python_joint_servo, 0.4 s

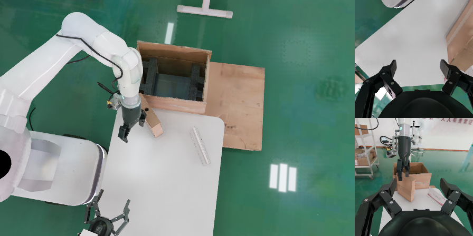R joints 61 -37 -19 75 -43 -84 11, 374 -37 475, 16 98 -12, 99 -15 8, 95. L joints -131 42 99 -75 61 91 89, 353 203 306, -4 -35 -94, 43 84 -33, 95. Camera 570 30 1416, -4 24 -97, 98 18 0
right.servo_j([1.068, -0.652, -0.333, 1.311, -0.758, -1.461, 0.186])
right.gripper.move(0.095)
left.servo_j([-2.281, 0.732, 1.736, -1.302, 1.062, 1.588, 1.550])
left.gripper.move(0.095)

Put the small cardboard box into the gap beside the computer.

left.servo_j([-2.499, 0.749, 1.969, -1.312, 1.125, 1.614, 1.840])
